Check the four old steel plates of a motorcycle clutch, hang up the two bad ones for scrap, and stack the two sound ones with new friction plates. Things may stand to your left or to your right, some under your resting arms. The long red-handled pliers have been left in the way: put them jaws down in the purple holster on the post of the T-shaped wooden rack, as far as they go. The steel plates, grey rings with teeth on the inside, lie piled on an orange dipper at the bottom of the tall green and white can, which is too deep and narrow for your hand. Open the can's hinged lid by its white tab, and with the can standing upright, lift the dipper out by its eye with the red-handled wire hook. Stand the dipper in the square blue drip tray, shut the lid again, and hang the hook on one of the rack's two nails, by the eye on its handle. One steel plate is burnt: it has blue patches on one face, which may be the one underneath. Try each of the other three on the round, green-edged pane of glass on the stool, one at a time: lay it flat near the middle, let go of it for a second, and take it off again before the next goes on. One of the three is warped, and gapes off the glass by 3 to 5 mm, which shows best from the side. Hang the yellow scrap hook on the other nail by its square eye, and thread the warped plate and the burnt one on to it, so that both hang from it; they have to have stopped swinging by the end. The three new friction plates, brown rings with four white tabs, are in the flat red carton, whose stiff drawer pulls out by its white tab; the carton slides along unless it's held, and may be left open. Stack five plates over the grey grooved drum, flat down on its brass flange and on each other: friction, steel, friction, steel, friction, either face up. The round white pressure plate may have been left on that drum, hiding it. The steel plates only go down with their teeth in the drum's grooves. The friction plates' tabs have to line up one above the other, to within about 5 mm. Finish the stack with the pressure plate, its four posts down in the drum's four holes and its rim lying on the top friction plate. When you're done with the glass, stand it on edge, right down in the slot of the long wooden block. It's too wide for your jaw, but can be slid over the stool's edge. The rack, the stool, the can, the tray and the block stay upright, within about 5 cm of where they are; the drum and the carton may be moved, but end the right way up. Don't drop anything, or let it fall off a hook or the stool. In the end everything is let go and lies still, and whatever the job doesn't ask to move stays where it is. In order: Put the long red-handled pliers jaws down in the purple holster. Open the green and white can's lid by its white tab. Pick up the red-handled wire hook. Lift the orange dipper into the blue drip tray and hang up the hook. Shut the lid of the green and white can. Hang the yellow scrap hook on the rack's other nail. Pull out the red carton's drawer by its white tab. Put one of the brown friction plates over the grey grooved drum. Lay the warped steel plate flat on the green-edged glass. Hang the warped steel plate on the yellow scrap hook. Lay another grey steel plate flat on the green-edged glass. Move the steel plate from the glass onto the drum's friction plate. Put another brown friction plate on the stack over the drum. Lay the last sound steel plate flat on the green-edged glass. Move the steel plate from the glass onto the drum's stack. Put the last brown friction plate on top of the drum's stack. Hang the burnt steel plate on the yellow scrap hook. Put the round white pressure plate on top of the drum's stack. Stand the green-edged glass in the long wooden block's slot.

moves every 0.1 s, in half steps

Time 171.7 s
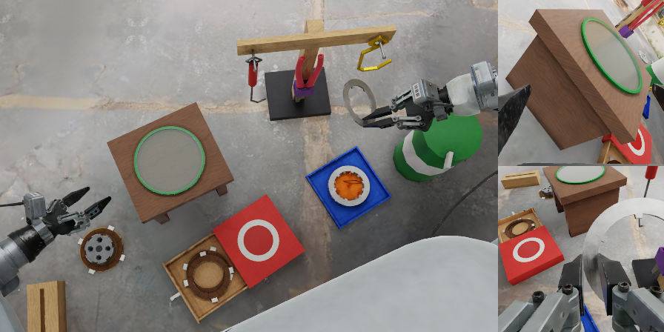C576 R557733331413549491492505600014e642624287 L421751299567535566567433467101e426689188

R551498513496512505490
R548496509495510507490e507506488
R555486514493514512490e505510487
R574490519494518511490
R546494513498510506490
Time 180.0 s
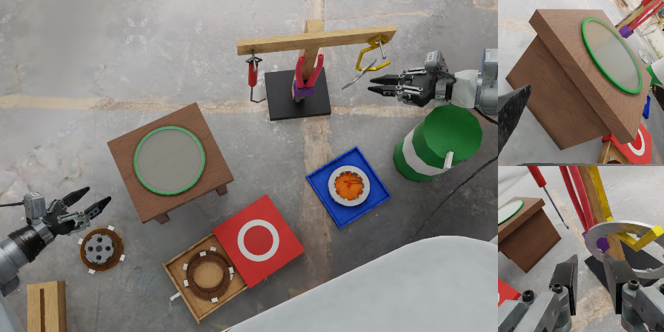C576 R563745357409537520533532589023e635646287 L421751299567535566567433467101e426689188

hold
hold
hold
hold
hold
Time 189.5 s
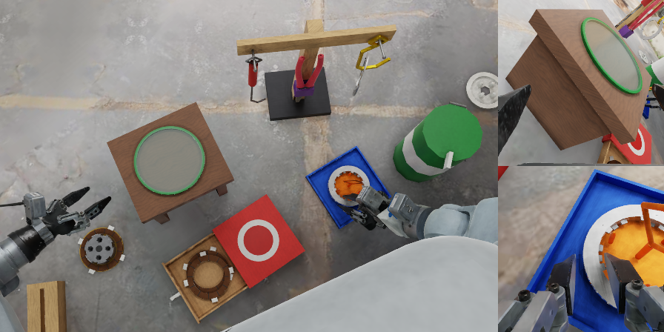C576 R554797301445577533552500586027e637658271 L421751299567535566567433467101e426689188

hold
R499500504
R499500504
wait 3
R499500502500500500473
R499500502500500500473
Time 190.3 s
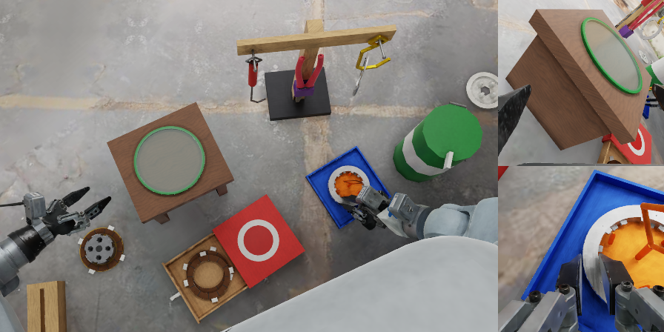C576 R554797302445577533552500586015e637658271 L421751299567535566567433467101e426689188

R500500500500500500483
R500500500500500500487
R499500502500500500487
R499500502500500500487
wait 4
R500472500
R500444500
R498428499
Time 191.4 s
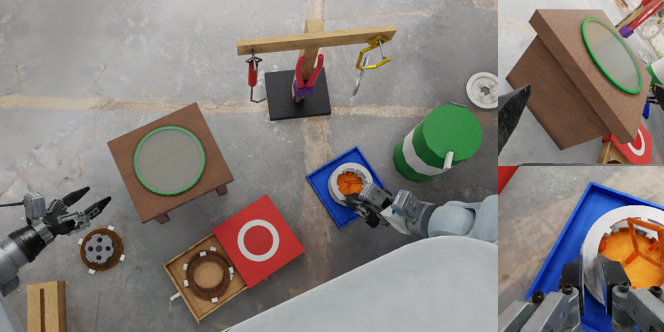C576 R555790302446577533552499586014e639652272 L421751299567535566567433467101e426689188

R491428495
R489428494
R489428494
R461424496500490513490
R433420496500480522490
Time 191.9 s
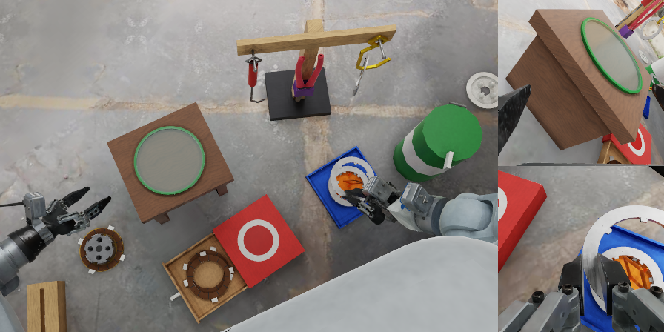C576 R550773301440574530547503588014e643640276 L421751299567535566567433467101e426689188

R422416503502478522490
R421416506502478522490
R419416506502476524490e504486501
R420416508502476524490e503492499
R424418508502478522490
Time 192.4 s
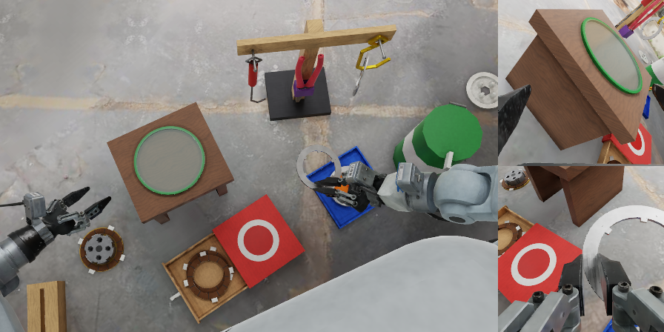C576 R532754302423562517529509595014e644636277 L421751299567535566567433467101e426689188

R424418503502478522490
R421416506502478524490
R421416506502478524490
R420416508502478524490
R421416506502476524490
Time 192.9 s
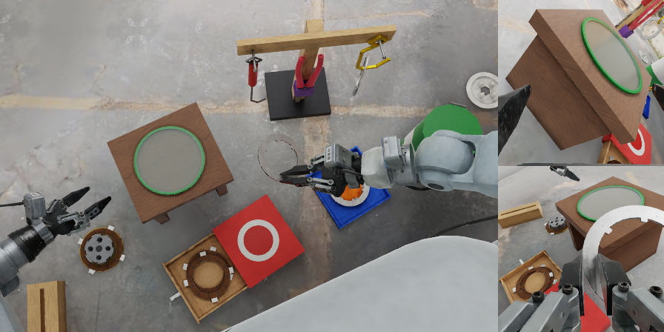C576 R513734302410544500506513599014e642638280 L421751299567535566567433467101e426689188

R452450508503486514490
R486486510
hold
hold
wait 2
R483506500500500496490
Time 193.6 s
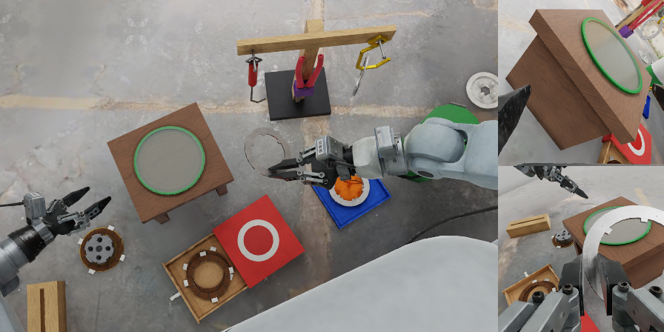C576 R507729303408540495499512599014e640642281 L421751299567535566567433467101e426689188

R468514501501498492490
R447514499504494491490
R439518503505494487490
R430516504507494488490
R429516501508494486490
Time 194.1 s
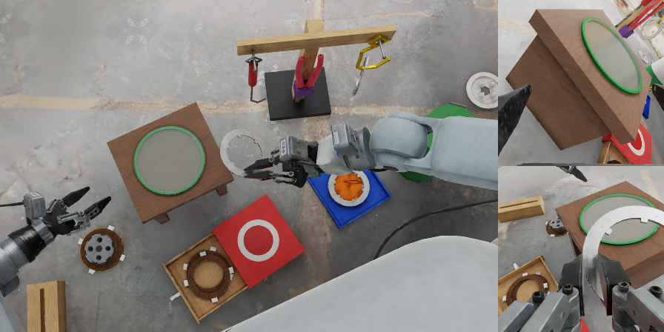C576 R494735304414551493497508600014e634653283 L421751299567535566567433467101e426689188

R429520501506494485490
R455506500503496493490
R456510503503496493490
R447526504504494484490
R427522500506492485490
